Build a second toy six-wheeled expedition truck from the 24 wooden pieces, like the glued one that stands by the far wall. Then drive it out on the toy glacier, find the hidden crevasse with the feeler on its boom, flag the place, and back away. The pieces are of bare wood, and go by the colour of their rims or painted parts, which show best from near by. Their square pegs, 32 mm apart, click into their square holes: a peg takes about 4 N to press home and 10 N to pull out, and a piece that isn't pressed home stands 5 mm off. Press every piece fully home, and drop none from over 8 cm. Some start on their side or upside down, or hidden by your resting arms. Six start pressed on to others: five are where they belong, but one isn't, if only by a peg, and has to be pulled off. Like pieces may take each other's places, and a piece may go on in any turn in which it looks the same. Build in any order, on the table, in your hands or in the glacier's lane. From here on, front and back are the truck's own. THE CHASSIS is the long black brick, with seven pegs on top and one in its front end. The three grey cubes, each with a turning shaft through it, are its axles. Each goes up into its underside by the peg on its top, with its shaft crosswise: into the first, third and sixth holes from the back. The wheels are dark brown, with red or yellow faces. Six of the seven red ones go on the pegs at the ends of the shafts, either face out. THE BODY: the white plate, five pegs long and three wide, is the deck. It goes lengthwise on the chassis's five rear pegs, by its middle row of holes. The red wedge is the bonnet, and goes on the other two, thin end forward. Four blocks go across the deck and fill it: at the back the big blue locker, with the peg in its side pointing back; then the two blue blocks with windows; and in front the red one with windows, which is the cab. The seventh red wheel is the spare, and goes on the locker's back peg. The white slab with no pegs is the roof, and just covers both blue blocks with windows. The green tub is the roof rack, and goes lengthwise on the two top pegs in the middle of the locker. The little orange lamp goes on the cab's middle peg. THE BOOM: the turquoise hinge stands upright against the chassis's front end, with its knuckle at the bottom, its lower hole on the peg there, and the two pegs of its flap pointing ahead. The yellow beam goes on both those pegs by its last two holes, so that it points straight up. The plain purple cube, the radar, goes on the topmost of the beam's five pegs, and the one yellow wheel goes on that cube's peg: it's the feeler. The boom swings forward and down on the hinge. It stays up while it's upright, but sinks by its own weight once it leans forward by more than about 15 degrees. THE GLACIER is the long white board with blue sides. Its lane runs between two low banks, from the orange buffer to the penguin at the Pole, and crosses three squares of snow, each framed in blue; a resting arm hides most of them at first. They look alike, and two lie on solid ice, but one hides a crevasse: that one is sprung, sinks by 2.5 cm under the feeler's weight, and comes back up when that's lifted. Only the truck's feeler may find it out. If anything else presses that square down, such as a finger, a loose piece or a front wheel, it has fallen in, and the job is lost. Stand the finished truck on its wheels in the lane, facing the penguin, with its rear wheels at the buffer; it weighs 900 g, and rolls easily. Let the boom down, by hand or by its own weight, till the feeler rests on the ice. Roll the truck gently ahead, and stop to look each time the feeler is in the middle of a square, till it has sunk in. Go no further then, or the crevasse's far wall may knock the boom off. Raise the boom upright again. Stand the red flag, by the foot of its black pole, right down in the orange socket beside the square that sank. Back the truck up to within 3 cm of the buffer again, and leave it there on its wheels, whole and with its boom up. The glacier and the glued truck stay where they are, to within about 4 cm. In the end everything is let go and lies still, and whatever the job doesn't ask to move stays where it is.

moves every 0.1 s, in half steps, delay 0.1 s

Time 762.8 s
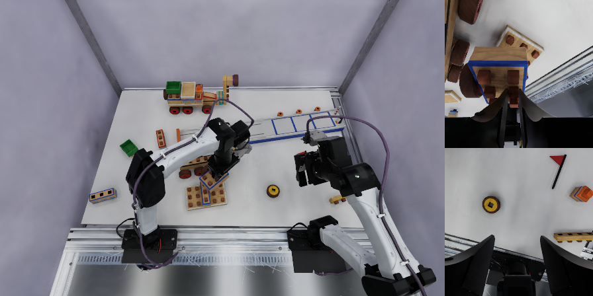C559 R564697335486581557597499526066 L487714338502600497571496430013

L443478487506386501490
L445488493509390498490
L448498496510392497490
L449518498512406496490
L452532499514416495490
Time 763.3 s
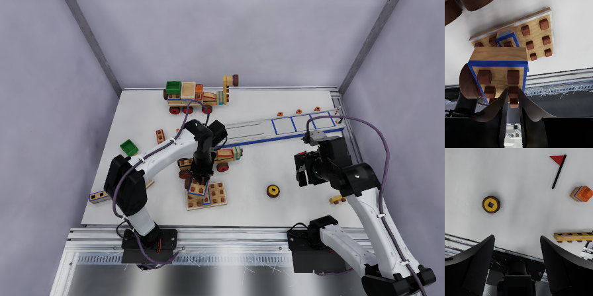C559 R564697335486581557597499526066 L475715334501600496599499487013

L467546502514444495490
L483552507515466496490
L494548509512484499490
L496546508508492501490
L497526510508494501490
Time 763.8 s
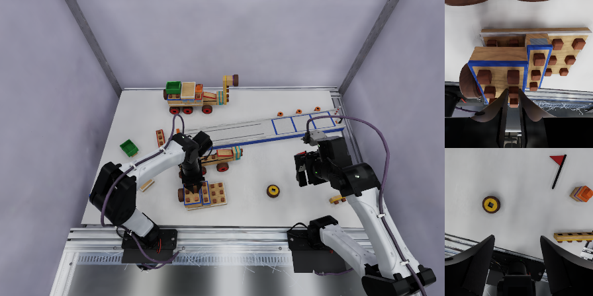C559 R564697335486581557597499526066 L468727331501600496599499514013

L498512511508496501490
L500500513508496501490
L498496511507496502490
L498496511507496502490
L498496511507496502490
L498496511507496502490
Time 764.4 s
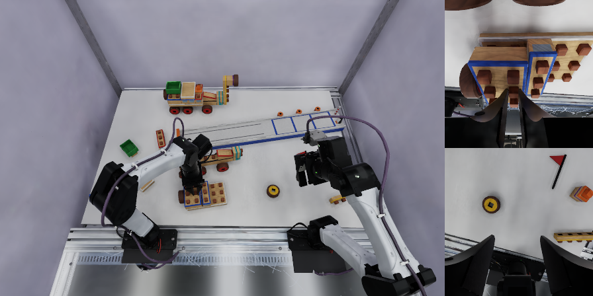C559 R564697335486581557597499526066 L467729331502600497599499514013

L497496510507496502490
L496496505
L498496501
L499496498
L499494498
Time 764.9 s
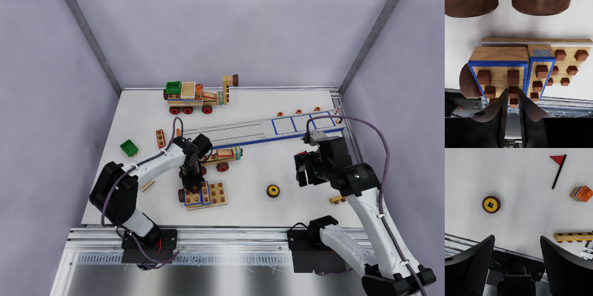C559 R564697335486581557597499526066 L467730332500600499599500517013

L500494497
L500496497
hold
hold
hold
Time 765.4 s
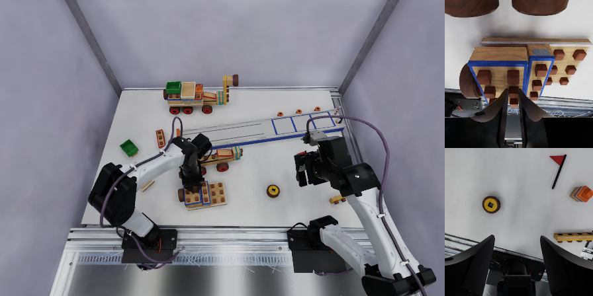C559 R564697335486581557597499526066 L467729333501600501599499517013

hold
L503504498
L505508494
L504508495
L502508493
L502506496
L502506496
L502506496
L502506496
L500504497
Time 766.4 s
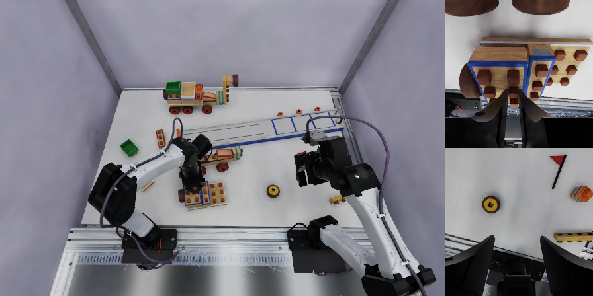C559 R564697335486581557597499526066 L467729332501600500599499517013

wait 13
L503500498
L508496497
L508496497
L507496500
L502496503
L501496502
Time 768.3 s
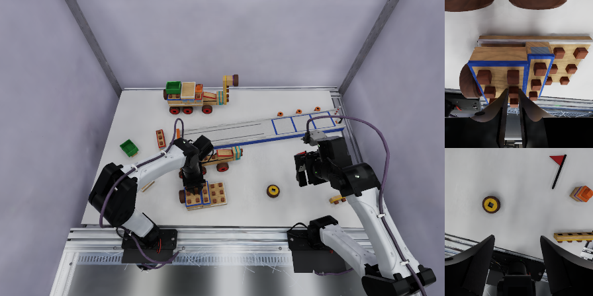C559 R564697335486581557597499526066 L468730331501600500599499516013

L501496502
L501496502
L502496503
L502496503
L502496503
L504494505
L504492505
L504492505
L504492505
L504492505
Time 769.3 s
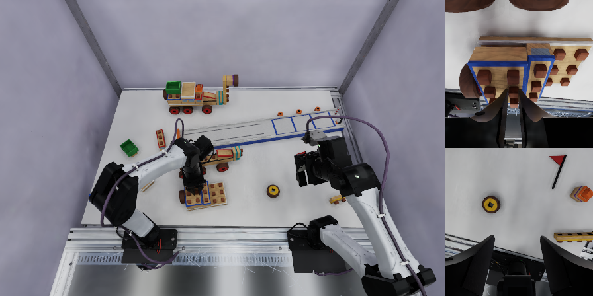C559 R564697335486581557597499526066 L468730332500600500599500517013

L502496503
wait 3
L499502498
L498506497
L498506497
L498506497
L495506494
L495506494
L495506494
L495506494
L495506494
L495506494
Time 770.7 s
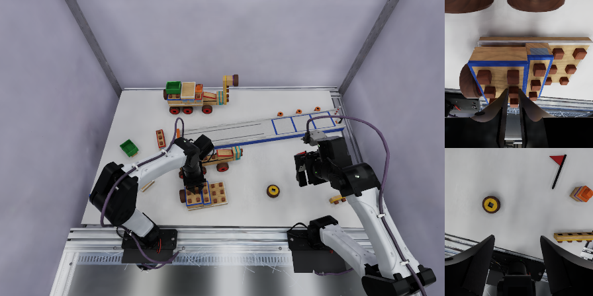C559 R564697335486581557597499526066 L468730332501600500599499517013

L496504495
hold
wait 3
L494516499498500504490
L491532502500500507490
L491530502500500507490
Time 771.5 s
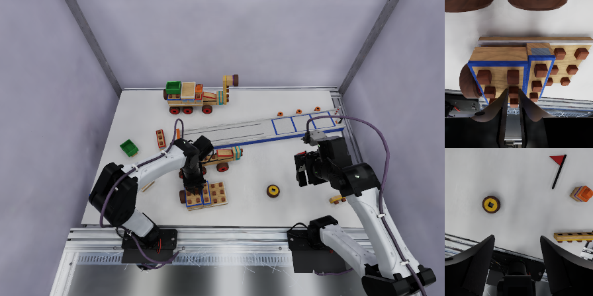C559 R564697335486581557597499526066 L468731331501600501599499517013

L489536506500500510490
L484546505498500511490
L482554506500500513490
L482554506500500513490
L481558504498500514490
L479564505499500516490
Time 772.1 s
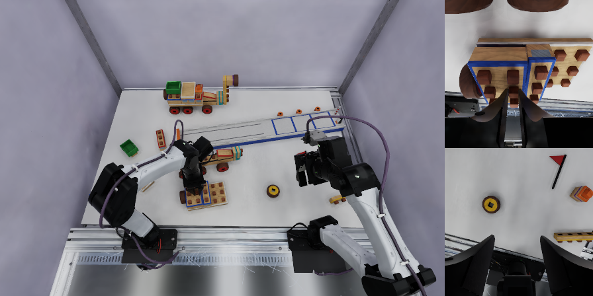C559 R564697335486581557597499526066 L468731331502600501599498517013

L478570507499500516490
L478574507499500518490
L477578509500500517490
L477578509499500518490
L478574511500500517490
L478572511500500517490
